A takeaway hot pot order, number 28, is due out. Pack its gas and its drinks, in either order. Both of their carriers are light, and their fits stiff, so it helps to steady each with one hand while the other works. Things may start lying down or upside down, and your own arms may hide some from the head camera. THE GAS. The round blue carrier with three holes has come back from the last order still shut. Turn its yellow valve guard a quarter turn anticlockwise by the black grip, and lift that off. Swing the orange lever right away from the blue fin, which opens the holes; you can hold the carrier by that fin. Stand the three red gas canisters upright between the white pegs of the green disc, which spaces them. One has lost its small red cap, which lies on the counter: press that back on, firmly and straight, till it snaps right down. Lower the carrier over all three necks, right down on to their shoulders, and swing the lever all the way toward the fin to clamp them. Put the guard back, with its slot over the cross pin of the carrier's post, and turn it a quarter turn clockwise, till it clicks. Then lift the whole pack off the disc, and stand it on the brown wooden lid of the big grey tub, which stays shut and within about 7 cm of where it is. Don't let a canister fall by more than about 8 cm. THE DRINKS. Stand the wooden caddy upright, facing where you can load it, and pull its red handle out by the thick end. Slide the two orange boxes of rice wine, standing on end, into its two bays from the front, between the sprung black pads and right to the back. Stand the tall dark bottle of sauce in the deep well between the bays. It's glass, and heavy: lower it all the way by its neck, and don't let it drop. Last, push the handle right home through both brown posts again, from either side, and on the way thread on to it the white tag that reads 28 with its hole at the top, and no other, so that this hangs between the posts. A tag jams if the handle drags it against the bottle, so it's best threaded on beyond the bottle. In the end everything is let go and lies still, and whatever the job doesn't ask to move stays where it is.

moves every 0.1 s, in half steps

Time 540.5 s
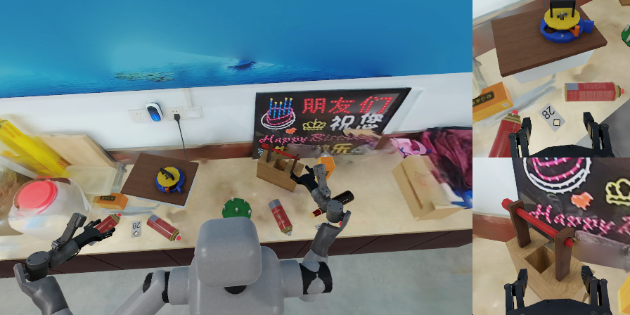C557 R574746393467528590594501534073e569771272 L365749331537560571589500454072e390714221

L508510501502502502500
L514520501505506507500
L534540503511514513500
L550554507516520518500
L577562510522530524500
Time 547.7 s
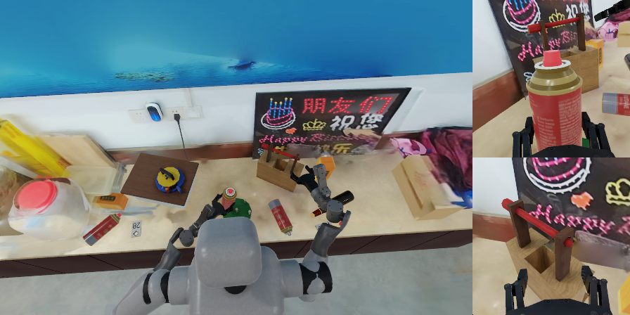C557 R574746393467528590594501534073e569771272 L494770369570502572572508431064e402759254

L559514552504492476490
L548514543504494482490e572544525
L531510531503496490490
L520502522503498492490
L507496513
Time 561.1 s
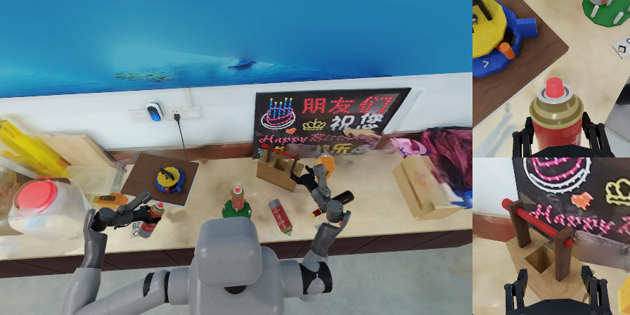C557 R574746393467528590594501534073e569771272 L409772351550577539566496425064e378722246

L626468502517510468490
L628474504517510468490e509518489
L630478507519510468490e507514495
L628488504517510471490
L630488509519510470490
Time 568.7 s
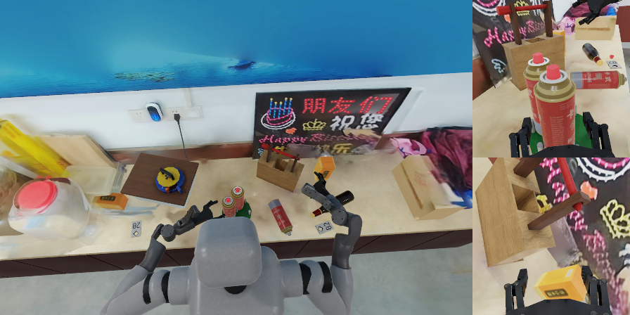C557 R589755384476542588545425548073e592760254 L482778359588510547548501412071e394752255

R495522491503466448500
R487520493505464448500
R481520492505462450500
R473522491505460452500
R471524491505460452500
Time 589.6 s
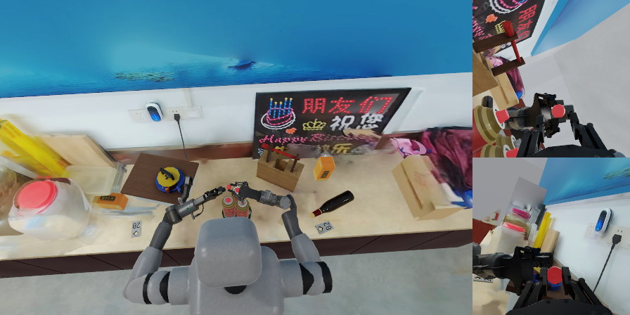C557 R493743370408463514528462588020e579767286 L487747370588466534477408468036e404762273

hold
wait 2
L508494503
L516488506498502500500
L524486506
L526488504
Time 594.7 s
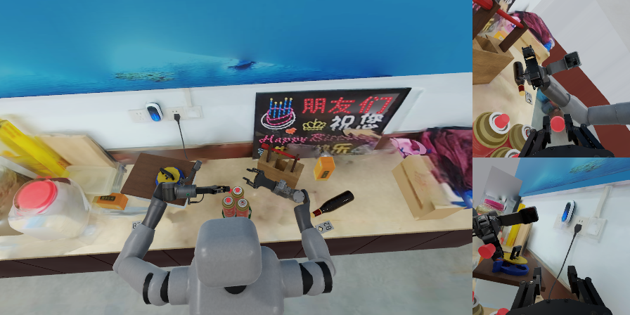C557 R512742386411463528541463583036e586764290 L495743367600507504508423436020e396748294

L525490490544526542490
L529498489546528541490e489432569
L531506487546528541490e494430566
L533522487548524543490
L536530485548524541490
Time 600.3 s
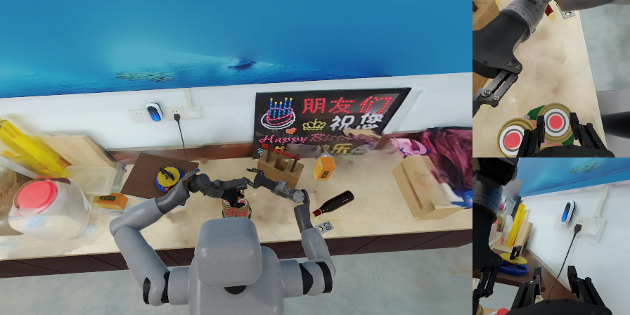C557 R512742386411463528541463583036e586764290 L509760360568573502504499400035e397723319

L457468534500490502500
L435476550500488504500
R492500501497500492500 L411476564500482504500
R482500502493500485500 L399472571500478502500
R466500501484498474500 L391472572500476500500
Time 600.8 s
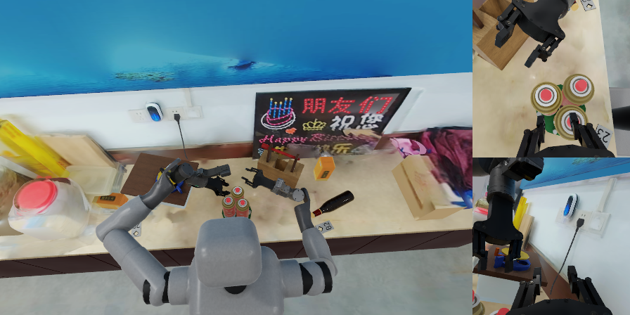C557 R510742387410469529540463584036e587763290 L492753371566575509516498401035e390716314

R452504499475498465500 L389474570498474498500
R448502497471498463500 L385476565498472498500
R448504495469500465500 L383478563498472498500
R450506495469502469500 L384480559498470496500
R452506493469500471500 L382482559498466498500
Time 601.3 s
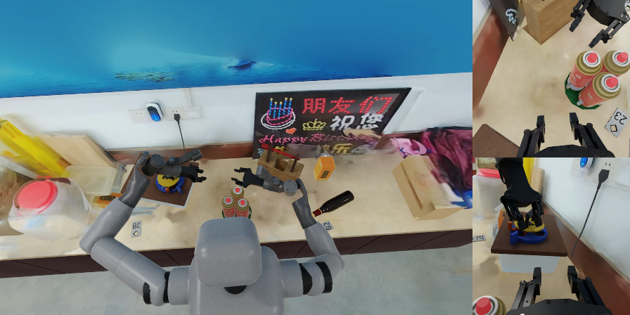C557 R496746387406511533530482594036e593758296 L461747389563573525541496409035e382711304

R452510493466502473500 L380486557500466500500
R452510495466504473500 L380488555502466500500e486506475
R448510493464502474500 L389490550502466500500e490510479
R448510495462504474500 L400494541500468500500
R450512495464504476500 L418498534502474502500
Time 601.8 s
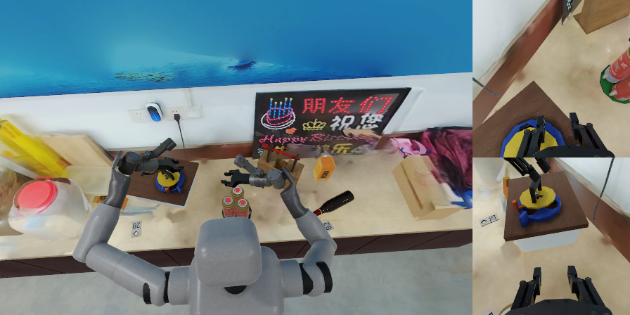C557 R486751386413541527532506594036e588754309 L435744400554573542563497423035e379711298

R450512493466504479500 L431498527502480502500
R460512496474504481500 L456502518500486502500
R468508497479502486500 L469502513502490502500
R476510500483504488500 L485500507
R476510500485504490500 L492502501
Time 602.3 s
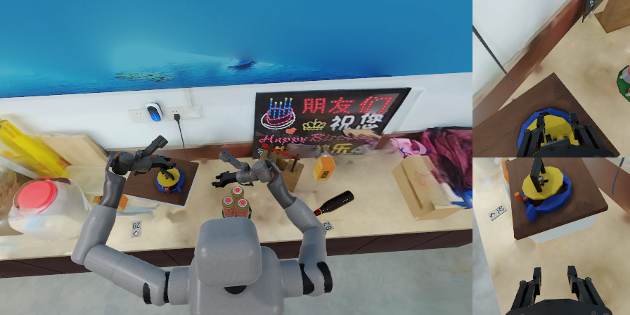C557 R475754384421559516538526589036e579747323 L425743404548573549572500430035e379711296

R484518502483504484500
R480518502483504484500e509428551
R478518504485504485500
R474518501483504484500
R462520494481506484500e468448539
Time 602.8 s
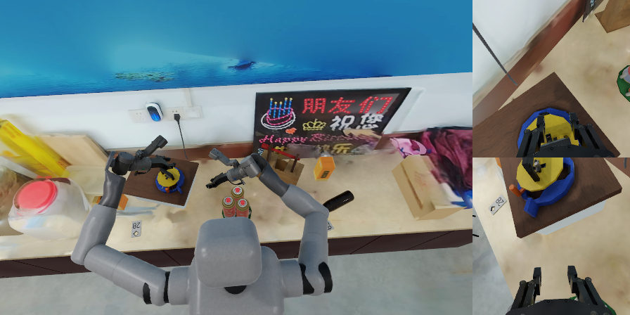C557 R469759383428569508543535583036e579733333 L425744404548573549572499430035e379711296

R458524496481508484500
R444532493483510484500
R433536489485512485500e429480523
R421538484503516490500e444488515
R421538490523520494500 Le498488500
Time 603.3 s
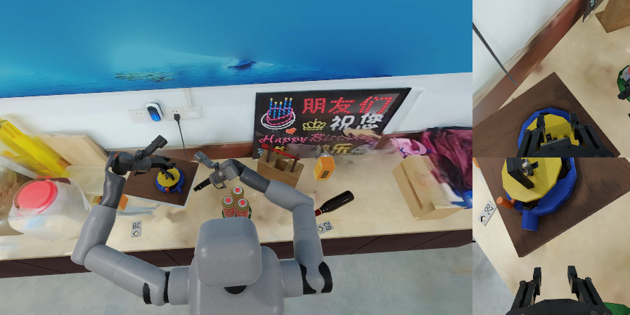C557 R451767382439578513559535572036e564728339 L425744404548573549572499430035e379711296

R424532477538518504500 Le498486500
R432526475549518509500
R448522473551516511500
R456518474551514513500
R468516477541512512500
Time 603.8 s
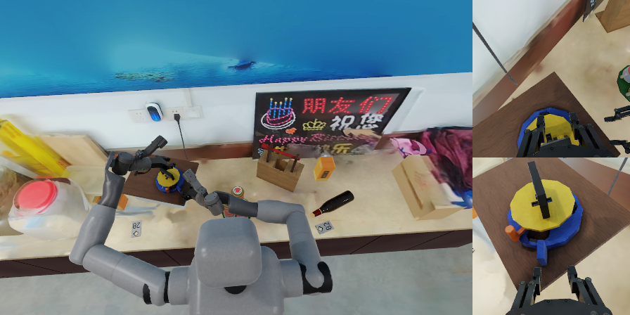C557 R438770381439558553570509571036e559739334 L425744404548573549572499430035e378710296

R474514477533508509500
R485508487524506504500
R491510489514504501500
R496506498506502503500
R498506496
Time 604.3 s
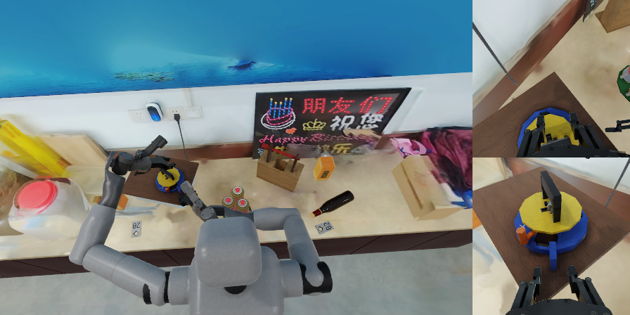C557 R434772378439543566573500568036e556743331 L425744404548573549572499430035e378709296

R502504500
R502504500
R502504500
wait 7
R493504509
R484508519
R473512526
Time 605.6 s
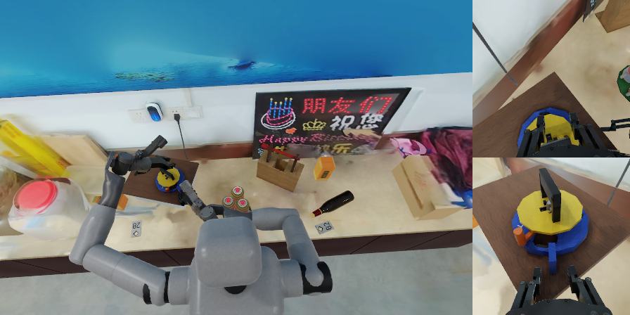C557 R433774380439544566573500568036e554743331 L425744404548573549572499430035e378709296

R471512529
R478512524
R482508520
R489502511
R496496504
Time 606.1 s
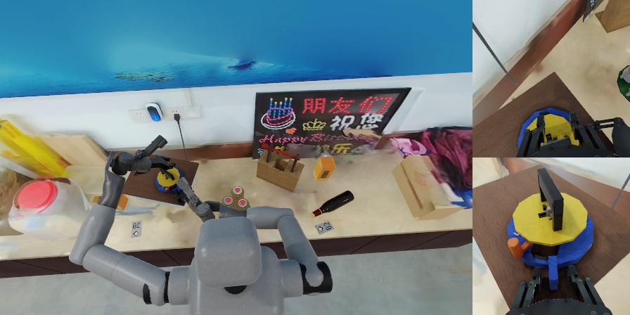C557 R428777385439544566574500568036e549742331 L425744404548573549572499430035e378709296

R498496500
R498496500
R498496500
R496496500
R496496500
R498496500
R498496500
R498496500
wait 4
R498498498500500500464
R500498498500500498464
R500500500500500500477
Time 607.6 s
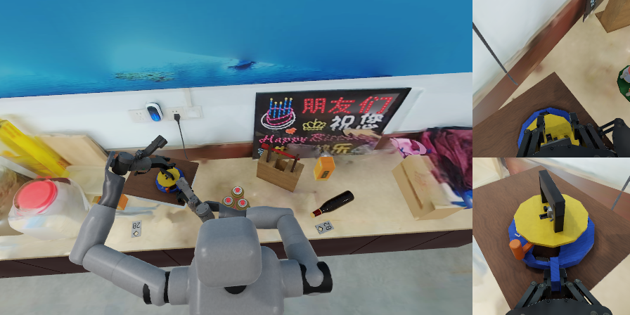C557 R428776385439544566573500568010e549742331 L425744404548573549572499430035e378709296

R500500500500500500491
R500500500500502500491
R500500500500502500491
hold
hold
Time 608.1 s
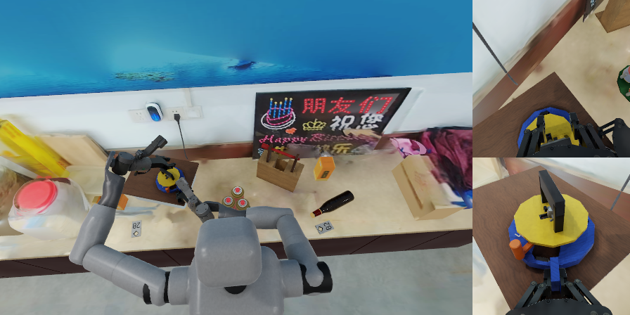C557 R428776385440544567574499567010e549742331 L425744404548573549572499430035e378709296

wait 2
R500488500
R502476502
R507466515500486500491
R515460530502474502491
R526456547504470500491
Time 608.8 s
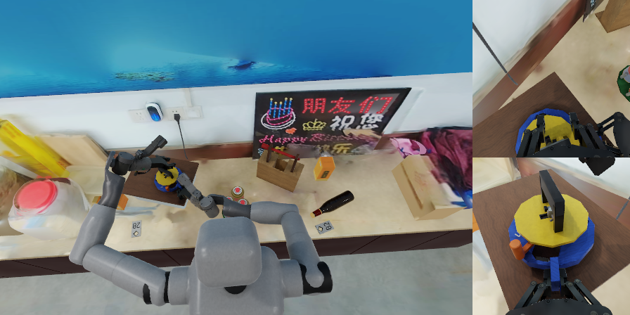C557 R429772387431545557564501577010e554737335 L425744404548573549572499430035e378709296

R523456548504464500491
R519458548504464500491
R519466548504466498491
R518482538504466498491
R523496536504468500491
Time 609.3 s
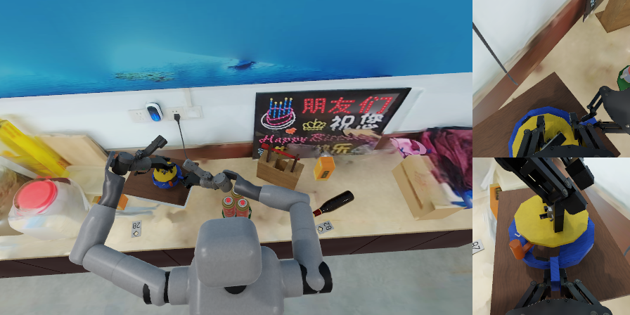C557 R432765394415544530533500594010e561725341 L425744404548573549572499430035e378709296

R533514531502468500491e499482506
R539520530502468498491
R541524530500468498491
R541522530502468500491
R536526528502478500491
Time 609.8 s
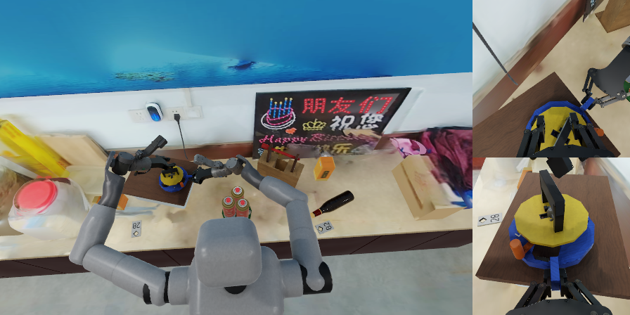C557 R441772398410544502502500600010e556722342 L425744404548573549572499430035e378709296

R528528525502486498491
R513522513500494500491
R503520508
R500510500
hold
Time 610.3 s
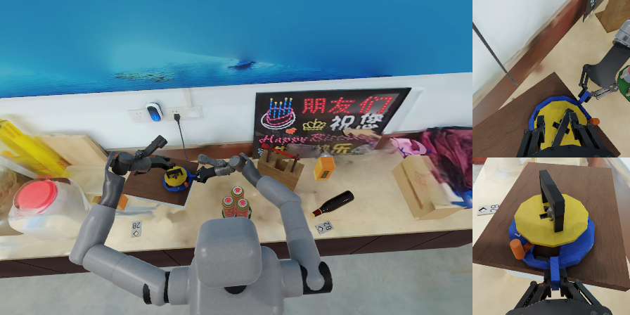C557 R444776401410544499498500600010e551723341 L425744404548573549572499430035e378709296

hold
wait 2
L503508494498502504500
L503516486497506506500
L502514478501520512500
L496510478506532521500
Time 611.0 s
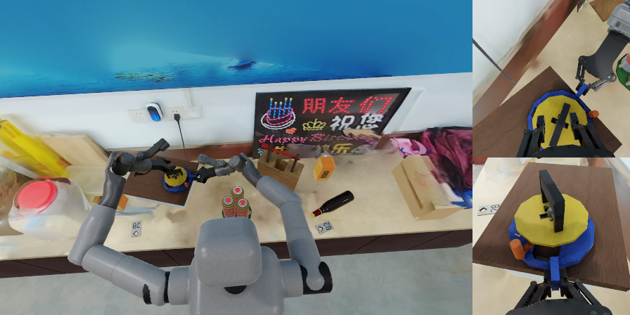C557 R444776401410544498498500600010e551723341 L425746402547576545567503426035e378709296

L487504485504538517500
L481502490501540510500
L480510498498534502500
L486518499494528495500
L486526497491522493500
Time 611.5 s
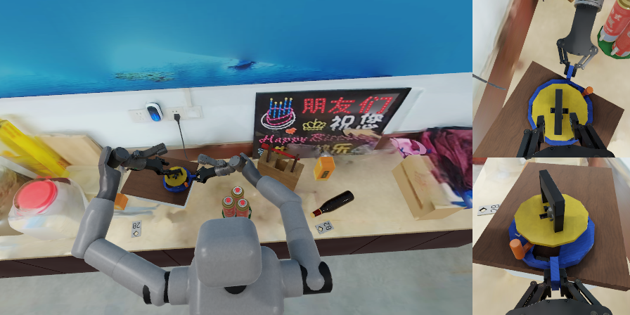C557 R444776401410544498498500600010e551723341 L421749399556578527537506407035e380706301

L488528497491520491500
L490524497493514493500
L484520498494508499500
L492510499
L496506500
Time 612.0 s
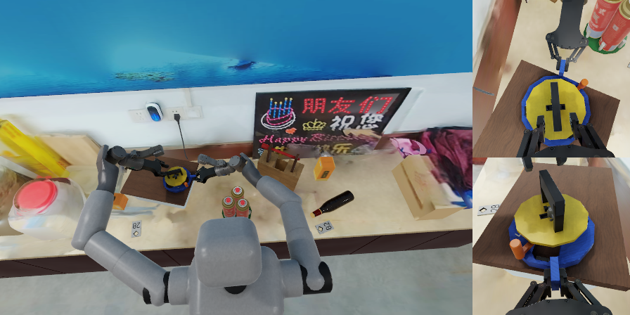C557 R444776401410544498498500600010e551723341 L419753398562576518528501404035e383699306

hold
hold
hold
L510508501
L518518504500504498500
L526530504
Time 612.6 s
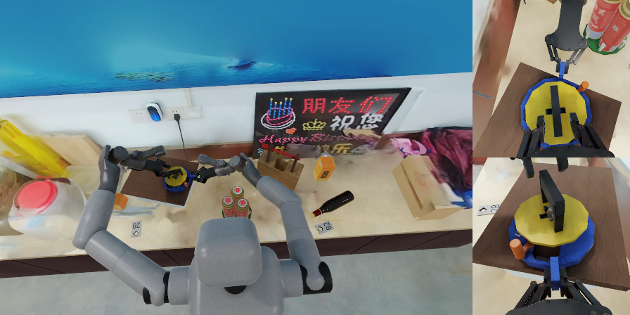C557 R444776401410544498498500600010e551723341 L421755399562576518527501404035e384700307

L525534506
L524528504
L520522502e505492509
L510512501e504488504
L500506498
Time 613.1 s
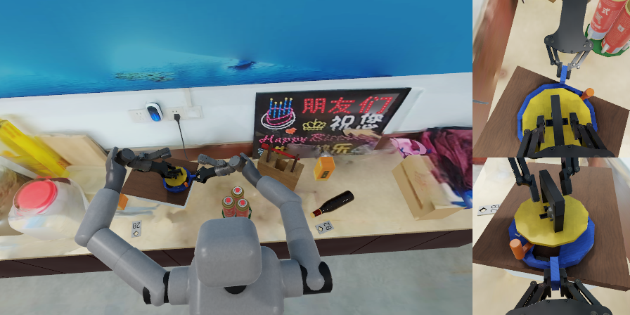C557 R444776401410544498498500600010e551723341 L425761400563576517526500404035e385700308

hold
hold
hold
L502500500500500500465
L500500500500500500465
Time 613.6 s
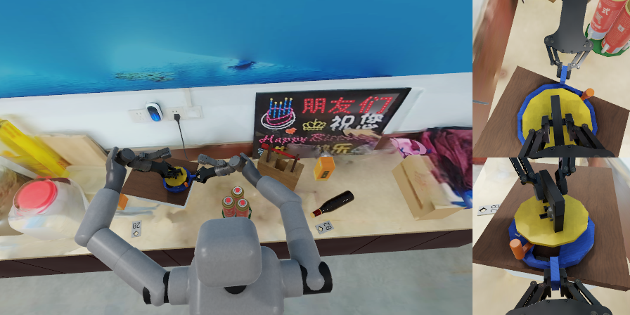C557 R444776401410544498498500600010e551723341 L425761400563576517526500403017e385700308

L500500500500500500477
L500500500500500500489
L500500500500500500489
L500500500500500500489
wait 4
L500500500500492500490
L500500500500484500490
L500500500500470500490
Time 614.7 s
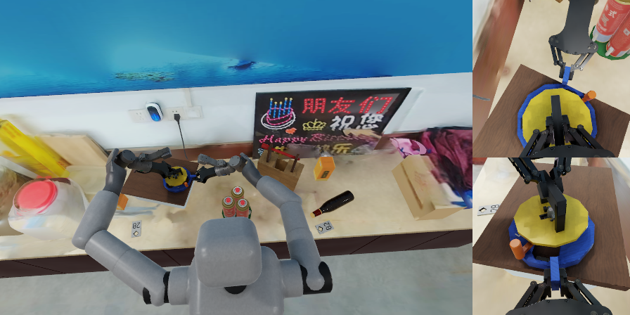C557 R444776401410544499498500600010e551723341 L425761400561576523535500406012e383700305

L500500502500458502490
L498500500500454502490
L500500498500454500490
L500500498500456500490
L500500498500458500490
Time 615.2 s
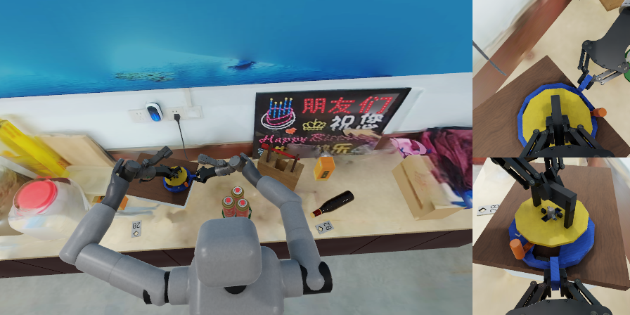C557 R444776401410544499498500600010e551723341 L425761401545576546571500430012e377701294

L500500498500462500490
L502500498500464502490
L502500498500466502490
L502500498502468500490e497520492
L502500498502468500490e498520496
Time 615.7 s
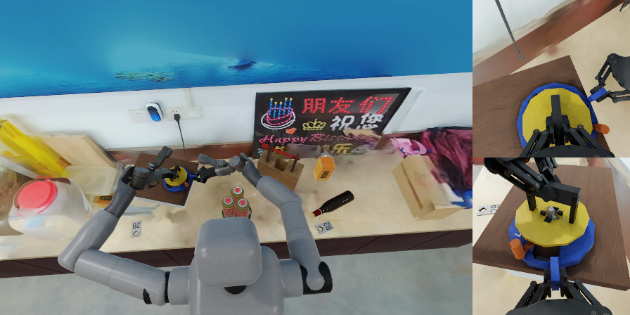C557 R444776401410544499498500600010e551723341 L424761401527577558591500458012e376704291

L502500498500468500490
L502500500500468500490
L504500500500468500490
L504500500500466500490
L504500502500464500490
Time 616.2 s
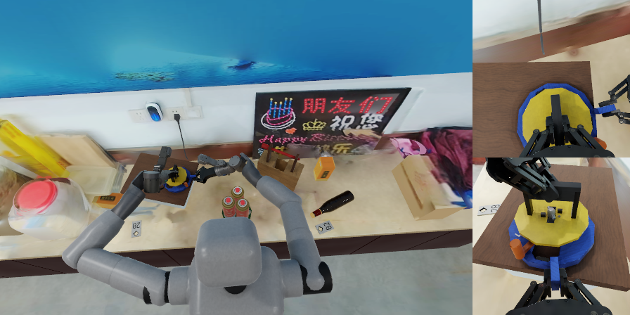C557 R444776401410544498498500600010e551723341 L423761401507577564599500489012e377706293

L504500502502460500490
L506500503502456500490
L506500501500460500490e520520540
L506500501500466500490e522520538
L506500503500476498490
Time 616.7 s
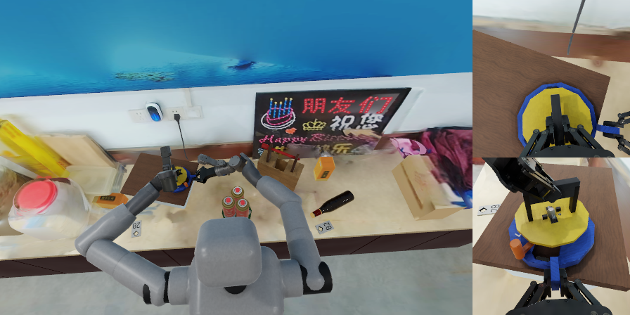C557 R444776401410544498498500600010e551723341 L423761401483576562597501525012e381709302

L506500503500486500490
L504500502500494500490
L504500502
L504500502
L504500502
L504500502
L504500502
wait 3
L502486500
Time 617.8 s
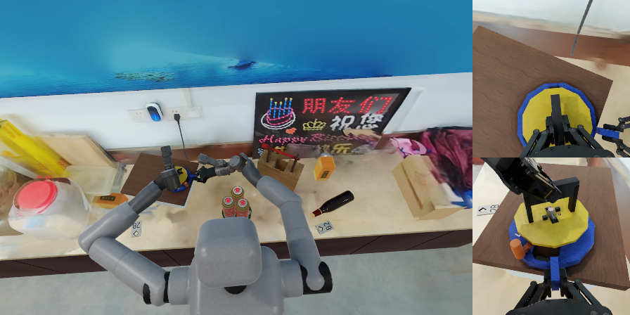C557 R444776401410544499498500600010e551723341 L423761401480577561595501530012e382709304

L502472500
L496458504
L489452505
L459460508
R502502504 L427474511
